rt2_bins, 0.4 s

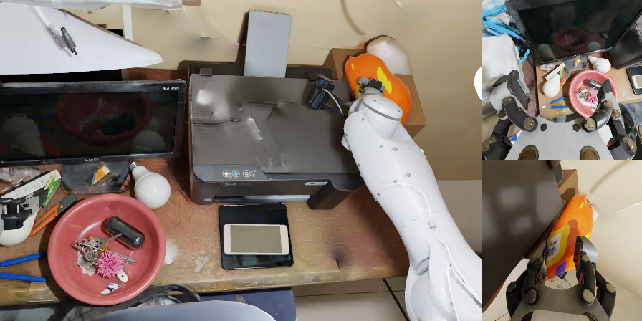R 713 -460 225, 71 -34 -62, 56 -26 79, 46. L 461 244 305, 82 -12 -56, -15 -99 -1, 121. Camera 144 5 1037, 44 -18 -88, -8 -98 16

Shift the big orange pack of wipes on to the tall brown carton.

0 153 144 130 121 111 128 160 128 128 128 128 128 128 0
